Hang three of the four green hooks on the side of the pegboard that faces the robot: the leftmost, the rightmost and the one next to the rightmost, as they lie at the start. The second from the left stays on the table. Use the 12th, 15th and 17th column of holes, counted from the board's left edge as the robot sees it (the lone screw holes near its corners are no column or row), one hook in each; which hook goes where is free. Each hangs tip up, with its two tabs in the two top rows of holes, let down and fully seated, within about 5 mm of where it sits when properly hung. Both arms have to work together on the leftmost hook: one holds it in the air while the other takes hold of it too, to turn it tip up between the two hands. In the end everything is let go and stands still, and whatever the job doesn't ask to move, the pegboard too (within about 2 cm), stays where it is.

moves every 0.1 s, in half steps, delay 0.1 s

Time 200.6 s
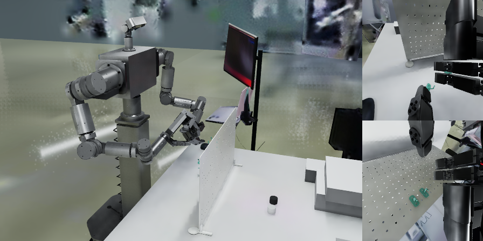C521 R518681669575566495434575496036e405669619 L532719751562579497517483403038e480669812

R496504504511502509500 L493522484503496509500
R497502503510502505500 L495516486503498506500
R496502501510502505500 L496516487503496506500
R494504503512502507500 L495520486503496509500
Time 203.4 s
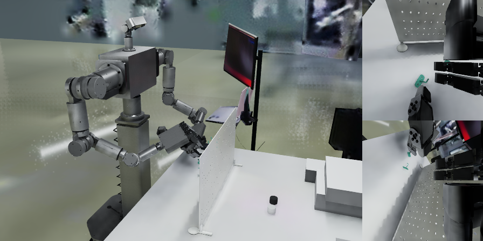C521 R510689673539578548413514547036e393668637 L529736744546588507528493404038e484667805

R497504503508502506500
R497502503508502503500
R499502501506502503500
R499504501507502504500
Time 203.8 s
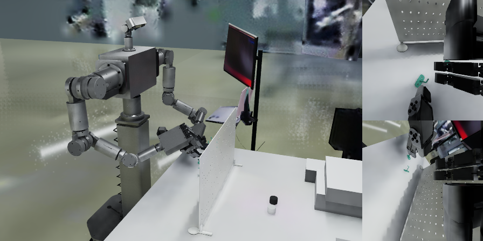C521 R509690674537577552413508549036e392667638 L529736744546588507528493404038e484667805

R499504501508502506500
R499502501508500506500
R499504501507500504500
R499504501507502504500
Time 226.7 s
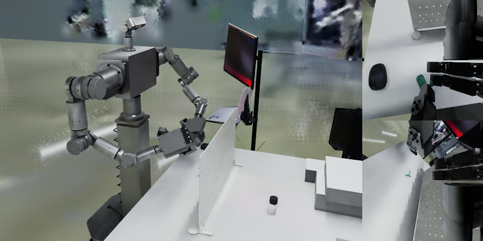C521 R509692674532573561414495552032e390667640 L525729760536589528528518406012e511648846

L495480480499514487500
L496480481499512487500
L495482480499512487500
L494482479499514487500
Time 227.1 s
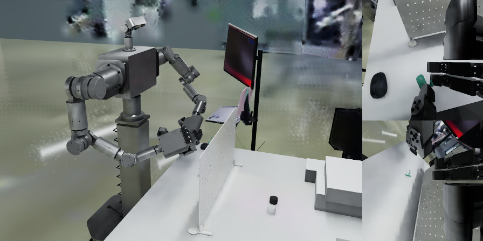C521 R509692674532573561414495552032e390667640 L524725756547585523521515403012e513647845

L495482480500514486500
L495482477499514487500
L498490486499508493500
L496490484500506494500
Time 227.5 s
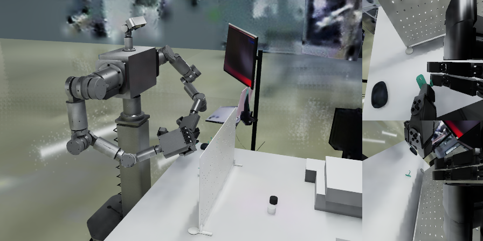C521 R509692674532573561414495552032e390667640 L523722753555581519514513402012e515646844

L492488480500510489500
L492484474499514487500
L494484476500514489500
L496488481500508492500
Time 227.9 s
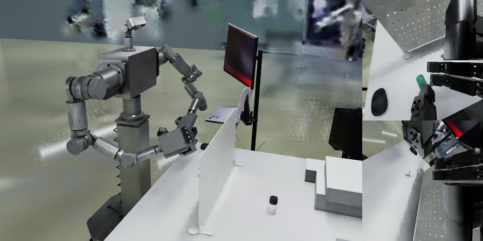C521 R509692674532573561414495552032e390667640 L521719748562577515507513401012e516646841

L494490481497508491500e498506489
L494490479499512490500e499508484
L492488474500512489500
L494486473499512487500
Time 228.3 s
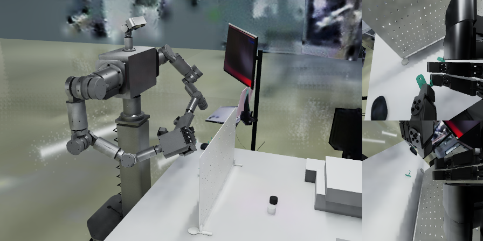C521 R509692674532573561414495552032e390667640 L520717744569572509500513401012e517646838

L494488479497510491500
L494490479499508493500
L494490476500510489500
L492488474499512487500
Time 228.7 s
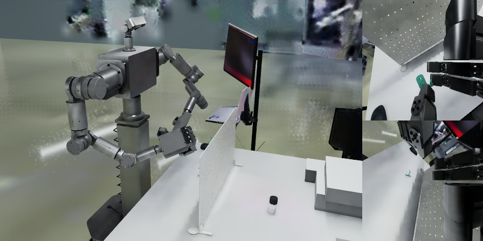C521 R509692674532573561414495552032e390667640 L519715739575566503494512401012e519646834

L491488473499512490500
L492490477500510492500
L492492477499510490500
L492492474499512490500
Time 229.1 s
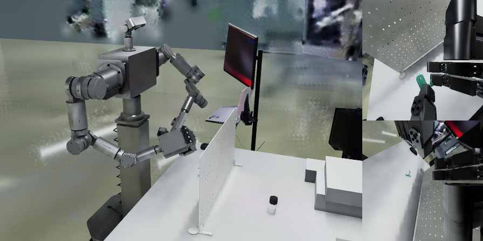C521 R509692674532573561414495552032e390667640 L517713734580560497487513402012e521645829

L492490474499512490500
L492490474500510489500
L492492474499510490500
L492492474499512490500
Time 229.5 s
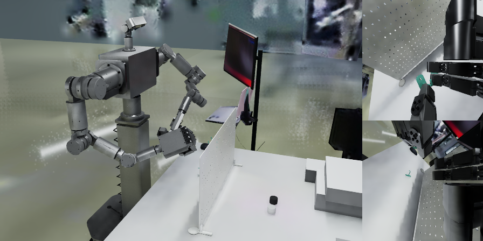C521 R509692674532573561414495552032e390667640 L515711728583554490480513403012e522645823

L492492474500510489500
L491490473499510490500e494506473
L491492473499512490500e492508474
L492494474499510490500
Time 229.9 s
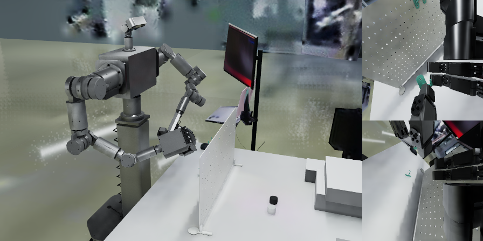C521 R509692674532573561414495552032e390667640 L513709723586547483473515405012e521645818

L492494474499510490500
L492492474499512490500
L491492473500512489500
L491494473500512489500
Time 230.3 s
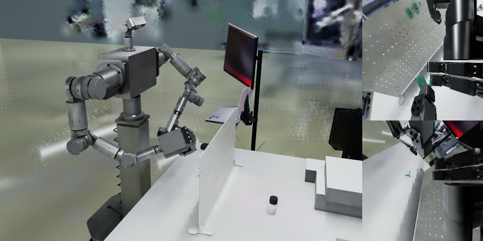C521 R509692674532573561414495552032e390667640 L512708719588541477467517407012e521646813

L492494474499510490500
R503500503 L494494476499510490500
R503500506500502503500 L492494474499512490500
R503500506 L492494471499512490500
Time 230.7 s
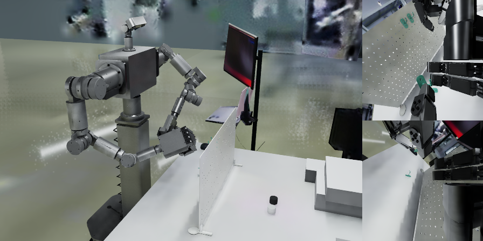C521 R509692674532573561415494552032e390667641 L510707713589534468461520410012e521645807

R501500507500502503500 L492494471500510489500
R503500506 L492494477499510490500
R503498506500502503500 L492494477499510490500
R504500507498502504500 L495496474500510489500
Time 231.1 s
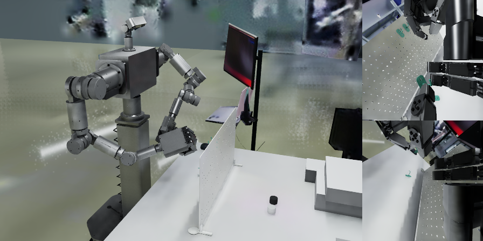C521 R510692675532573560416492554032e390666642 L509706708588527462456522413012e520644802

R503500509498502504500 L492494471500512489500
R503498509500502503500 L494494473499512490500e487504477
R503498506 L494496479499510493500e488506484
R503500506500502503494 L494498479500508492500
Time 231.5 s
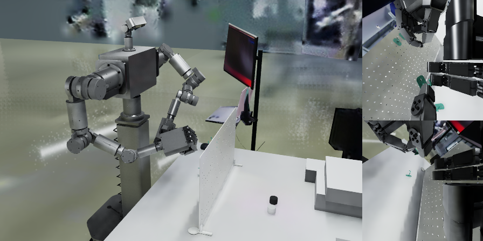C521 R510692676531574559417490555032e389666644 L508705702587519454450526417012e518643797

R501500507498504504494 L495496474500512489500
R501498507 L494496476500512489500
R503498506500502503500 L495496477499510490500
R503500506 L495496480497510491500
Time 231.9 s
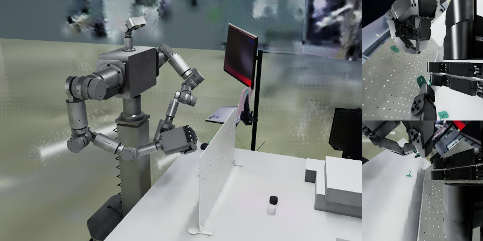C521 R511692677530576558418489557027e389665646 L507704698584514448447530421012e516643793

R503500506 L498498483500506494500
R501500504500502503500 L498498483502504496500
R501500504 L496498484499504496500
R501498504 L498498486
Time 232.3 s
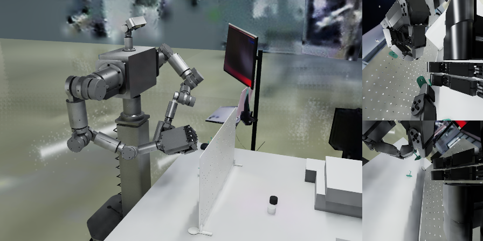C521 R511691678530576558419488558027e389665647 L506704694582509444444532424012e515642789

L499498487500502497500
R501500501500502503500 L498498489
R501500501 L498498489500504497500
R500500503 L499498490
